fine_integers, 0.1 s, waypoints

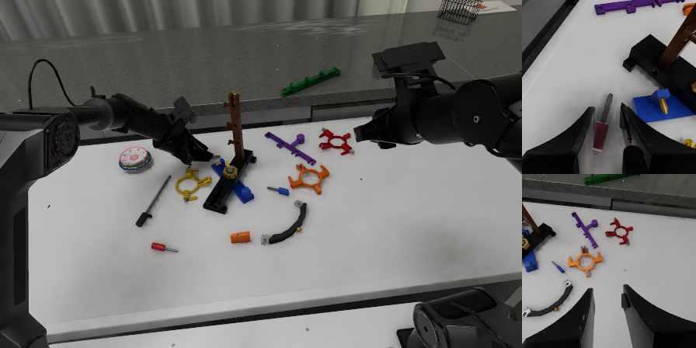R 248 -246 244, 69 10 -71, 17 -98 2, 23. L 491 66 29, 25 -68 -69, -93 -36 3, 24. Camera -172 -31 582, 72 -4 -70, -9 -99 -4
24776,-24602,24381,-28564,-2611,-11725,2299,49098,6573,2906,20892,-14147,8769,2401

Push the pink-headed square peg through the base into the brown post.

24756,-24550,24459,-28637,-2494,-11591,2268,49886,5453,2034,21004,-14158,8996,2530
